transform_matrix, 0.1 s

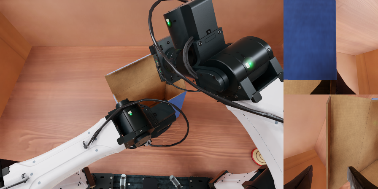R 333 -11 410, 63 40 -67, -57 -35 -74, 45. L 230 101 256, 57 37 -73, -52 85 2, 3. Camera 49 6 752, 44 5 -90, 3 -100 -4
right matrix: 0.532 -0.568 0.628 0.333 -0.847 -0.355 0.396 -0.011 -0.002 -0.743 -0.670 0.410; gripper: 0.045
left matrix: -0.633 -0.524 0.571 0.230 -0.372 0.852 0.370 0.101 -0.680 0.022 -0.733 0.256; gripper: 0.003

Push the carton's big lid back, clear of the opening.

left matrix: -0.575 -0.526 0.627 0.238 -0.353 0.850 0.390 0.104 -0.738 0.003 -0.674 0.257; gripper: 0.000
